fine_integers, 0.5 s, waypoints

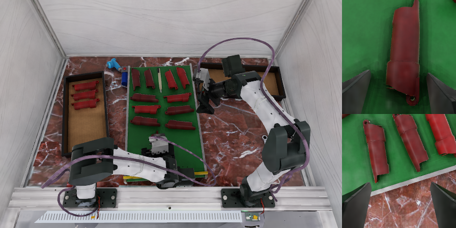R 335 -122 175, 17 74 -65, 97 -24 -1, 73. L 161 50 61, 86 19 -47, 21 -98 -2, 67. Camera -182 6 952, 51 -1 -86, 0 -100 1
33506,-12160,17539,-19344,-15143,-8828,7333,16072,4990,6132,-25785,-2507,-15413,6702

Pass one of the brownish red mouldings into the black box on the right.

33594,-12126,17515,-19376,-15153,-8788,7384,16242,4670,6163,-25985,-2620,-15485,6712
